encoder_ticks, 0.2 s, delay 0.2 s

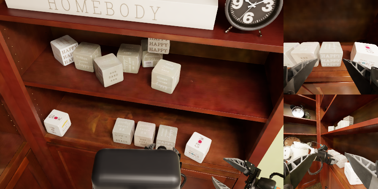R joints -134 -62 126 -114 47 -6 71, 279 -237 190, 58 81 9, 81 -58 0, 85. L joints 88 -86 -39 -103 -19 27 45, 439 -82 65, 91 -19 -38, -21 -98 -1, 80. Camera -112 -11 889, 72 2 -70, 3 -100 0
529,1343,3483,746,2583,1975,2852,85,3052,1066,1604,872,1836,2357,2556,80

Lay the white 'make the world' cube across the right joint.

529,1343,3483,746,2583,1975,2852,85,3032,1141,1615,819,1807,2393,2451,85
